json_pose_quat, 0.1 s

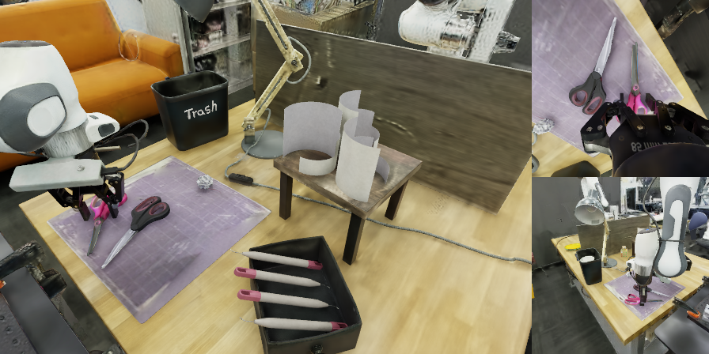R 340 206 15, 0 0 -100, -73 68 0, 52. Camera 190 -381 486, 61 51 -61, 64 -77 -1
{"arm": {"position": [0.340, 0.206, 0.015], "rotation": [0.000, 0.397, -0.918, 0.001], "gripper": 0.052}}

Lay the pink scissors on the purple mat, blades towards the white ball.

{"arm": {"position": [0.340, 0.205, 0.018]}}
